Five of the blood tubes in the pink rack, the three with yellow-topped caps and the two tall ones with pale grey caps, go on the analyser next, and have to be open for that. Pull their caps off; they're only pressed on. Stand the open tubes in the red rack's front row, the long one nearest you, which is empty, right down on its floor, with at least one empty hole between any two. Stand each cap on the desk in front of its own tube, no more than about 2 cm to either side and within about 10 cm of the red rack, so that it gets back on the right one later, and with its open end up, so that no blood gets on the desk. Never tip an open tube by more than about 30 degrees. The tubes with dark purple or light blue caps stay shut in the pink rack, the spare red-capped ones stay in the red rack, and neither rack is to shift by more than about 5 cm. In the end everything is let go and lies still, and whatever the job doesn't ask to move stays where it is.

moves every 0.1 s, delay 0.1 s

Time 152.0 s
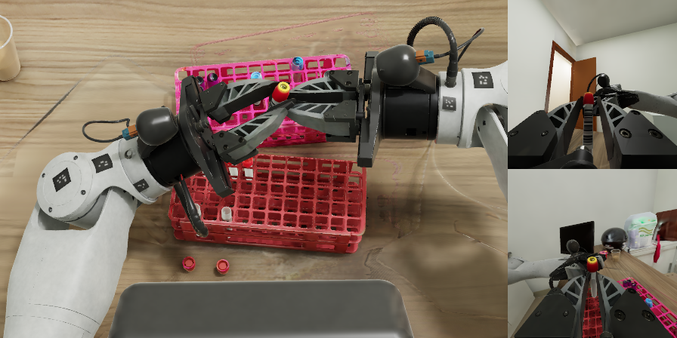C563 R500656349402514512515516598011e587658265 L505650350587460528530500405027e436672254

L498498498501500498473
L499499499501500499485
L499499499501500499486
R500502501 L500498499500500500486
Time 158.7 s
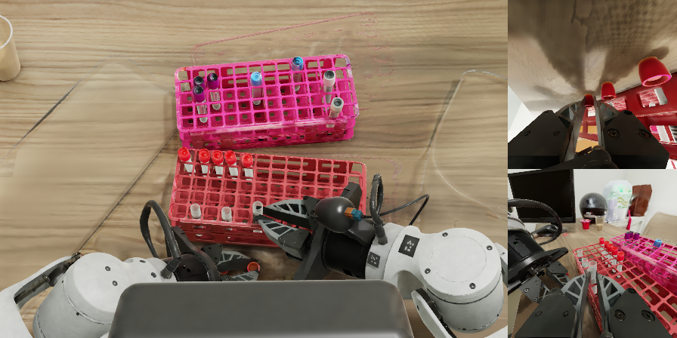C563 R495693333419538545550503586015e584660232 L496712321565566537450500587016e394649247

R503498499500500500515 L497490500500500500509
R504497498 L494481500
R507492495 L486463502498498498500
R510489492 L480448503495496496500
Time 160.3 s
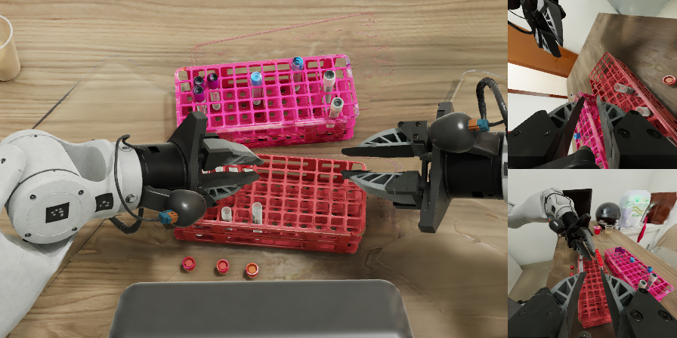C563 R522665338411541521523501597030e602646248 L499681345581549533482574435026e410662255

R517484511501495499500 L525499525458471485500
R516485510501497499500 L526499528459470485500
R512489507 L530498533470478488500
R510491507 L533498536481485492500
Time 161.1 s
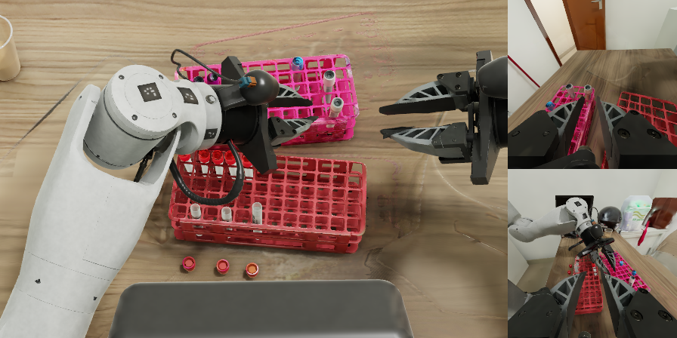C563 R530658344411542517518500598030e605641256 L515684365576553537534516407026e436669269

L502498501
L501498500
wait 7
L505504502
L509507505
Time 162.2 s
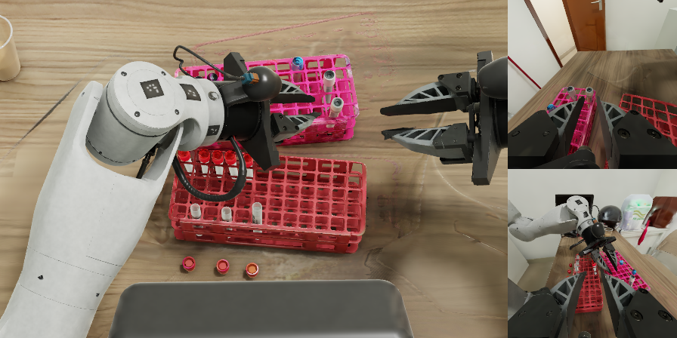C563 R530658344411542516518500598030e606640256 L515683366576553538534517407026e437669271

L517512508
L522514511499500500500
L519512507
L512507505
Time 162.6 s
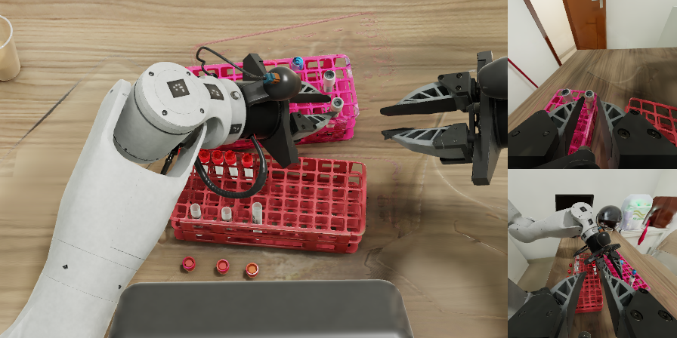C563 R530658344411542516518500598030e606640256 L522689369576553537534516407026e441669273

L505503503
L502500501
hold
hold
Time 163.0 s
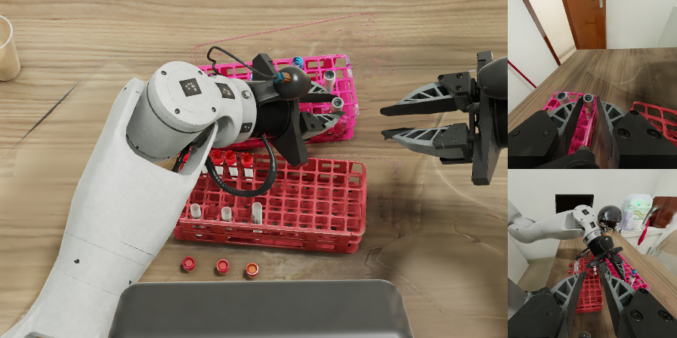C563 R530658344411542516518500598030e606640256 L524689370576553537534516407026e443668274

L500500501500500500474
L500499501500500500474
L500499502497500500486
L500498502494500500486
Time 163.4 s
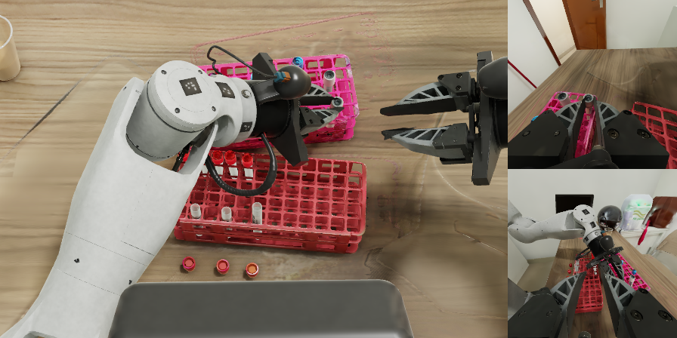C563 R530658344411542516518500598030e606640256 L524689370576554536534515407015e443668275

Re504493501 L500492505490500499486
Re505492501 L499486507486500499490
L499476507492500499490
L500470506
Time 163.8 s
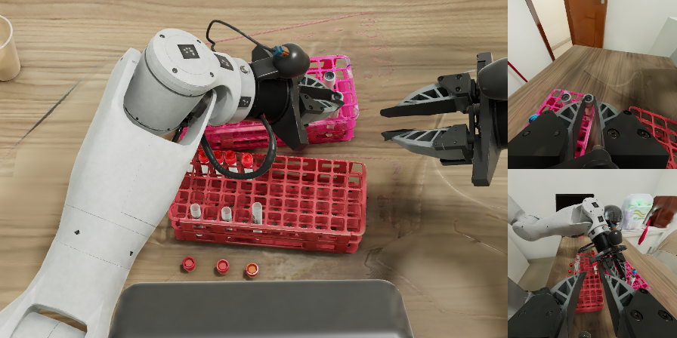C563 R530658343411543516518500598030e607638256 L523685371577558527534500406015e443665281

L500457502
L499444501
L493440496502501499490
L488445489503501498490
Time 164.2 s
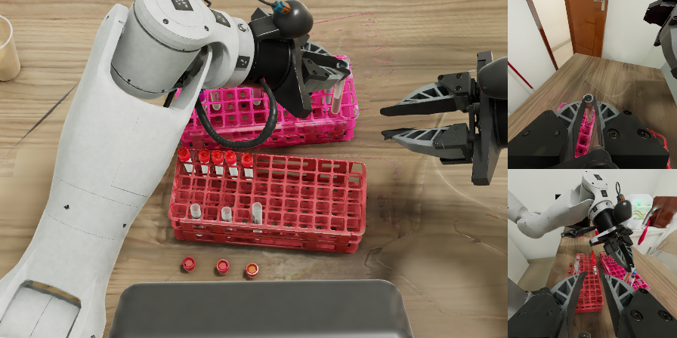C563 R530658343411543516518500598030e607638256 L523665370578557527533499406015e441663285

R494500502e502496505 L474470475503501495490
R488501504500499499500e500499508 L464491463503502493490
R475502508501499497500 L461510463500501495490
R463502512501500496500 L467511467500501497490
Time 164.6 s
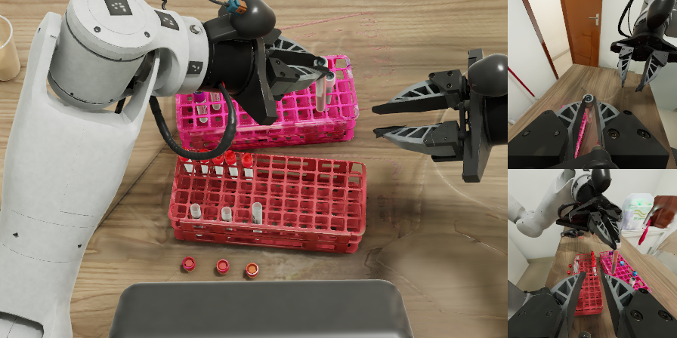C563 R525659346412545517518499598030e606639260 L512657358583549527531501405015e434665278

R456505512501499496500 L478508477
R456507512502498496500 L485507485
R464509509502499497500 L493503493e485498493
R471509506e483514514 L497502497e486496498
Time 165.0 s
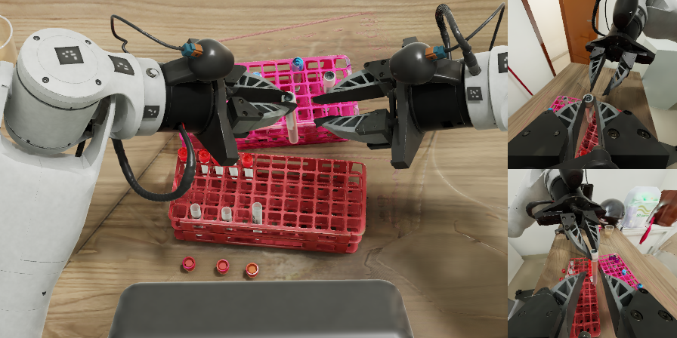C563 R508662350415549517517496598030e600645268 L506659351584548527530500405015e428667270

R482508503500499499500e488511508 L498503499
R489506502
R496503502
R499502501
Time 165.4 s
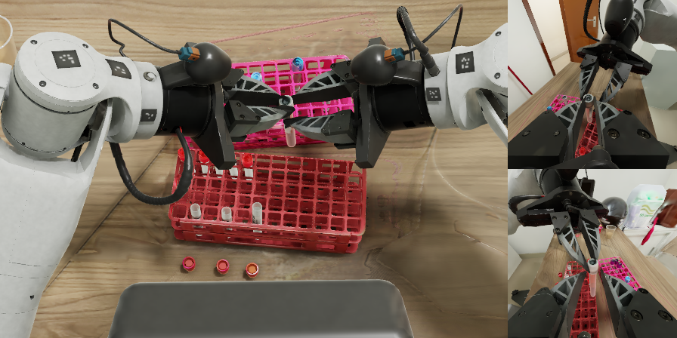C563 R503664350415550516516496599030e596648271 L506660351583549527530500405015e426667269

hold
hold
hold
R500501500500501499470
R500502500501501500470
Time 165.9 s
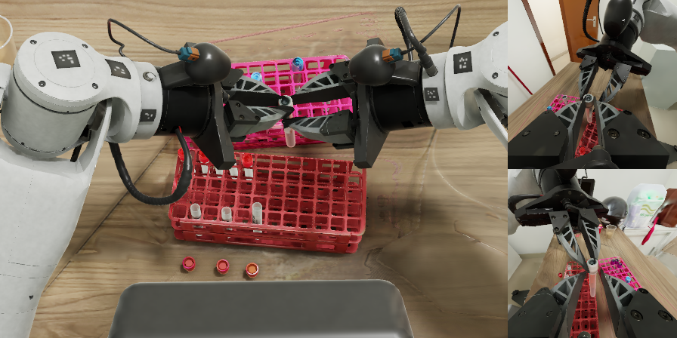C563 R503664351415550517517496598017e596648271 L506660351583549527530500405015e426667269

R499501499501500500484
R500501499500500500489
R500500499500500500489
R500500499500500500489
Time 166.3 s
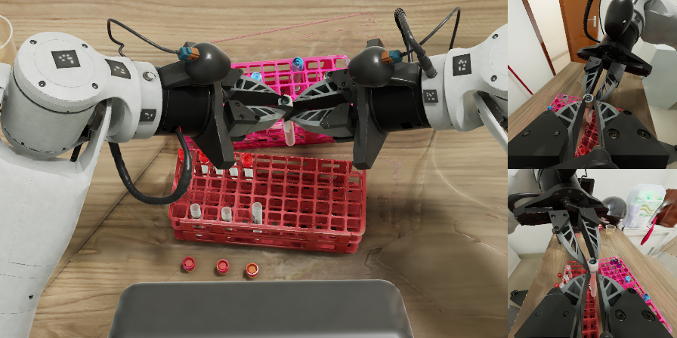C563 R503664351415550517517495598011e596648271 L506660351583549527530501405015e426666270

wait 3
R501499500499500502490 L501498500500500500514
R501498500498500504490 L502497501500500500514
R503494501497500508490 L505493502504500488511
R504490503496500512490 L508490502506500477500
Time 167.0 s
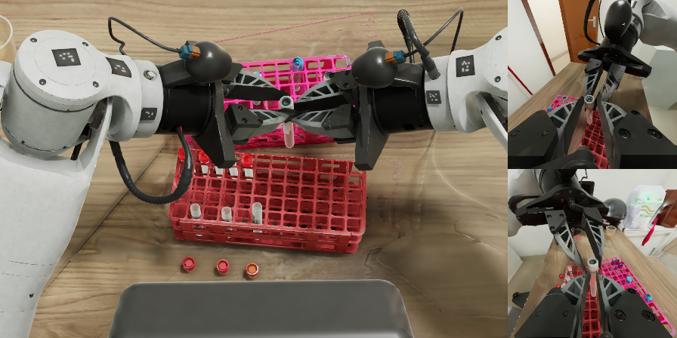C563 R503663350412545515516498599011e595649270 L507656351587542527529504404027e429668267

R506489504495501515490 L507495502505499468500
R506488503494501516490 L508493503507499462500
R507489503494501515490 L506496503507499461500
R507489504495501514490 L506496503507499461500e537503488
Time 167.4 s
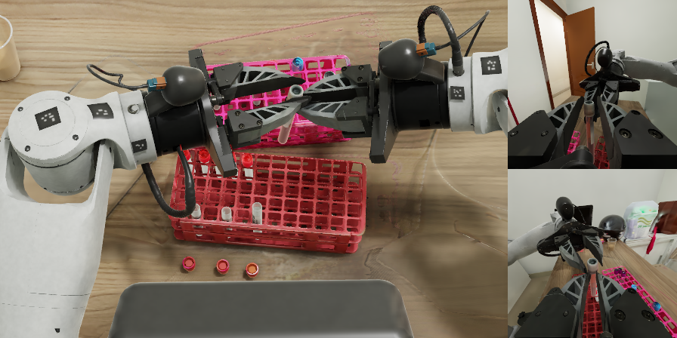C563 R505658351404527512516510598011e593651268 L510651352595490529529504404027e442672257

R505493503497500510490 L504499503504499471500
R503495503498500506490 L504502502502500481500
R502497502499501503490 L501500502501500490500
R501498502 L501501502500500497500
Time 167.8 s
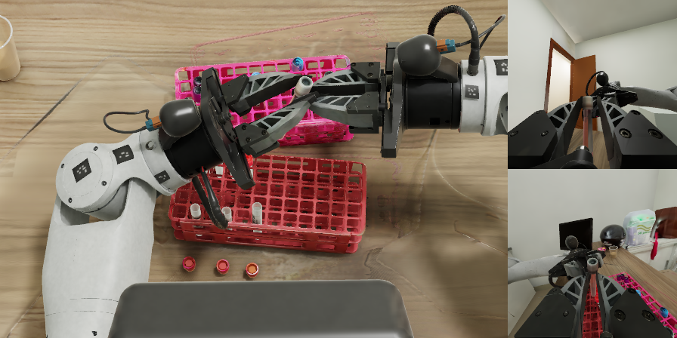C563 R506656351402518512515515598011e592653268 L512650353587459528530500405027e451673256

hold
R500498501
R500498501
R500498501
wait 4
L500500500500500500473
